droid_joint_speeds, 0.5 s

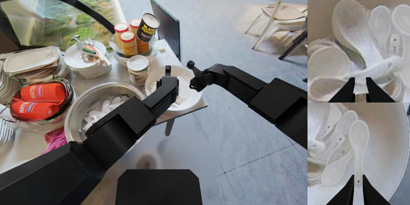R joints -42 25 57 -54 -44 18 46, 652 -170 62, 31 28 -91, 68 -74 0, 14. L joints 34 9 -48 49 28 38 -54, 624 -35 47, 39 -2 -92, -5 -100 0, 14. Torso joints 0. Base. Camera 220 28 638, 50 0 -87, 0 -100 -1

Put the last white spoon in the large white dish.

[0.00, 0.00, -0.01, 0.00, 0.00, 0.00, 0.00, 1.00, 0.00, -0.01, 0.00, 0.01, 0.00, 0.00, 0.00, 1.00, 0.000, 0.000, 0.000, 0.000]
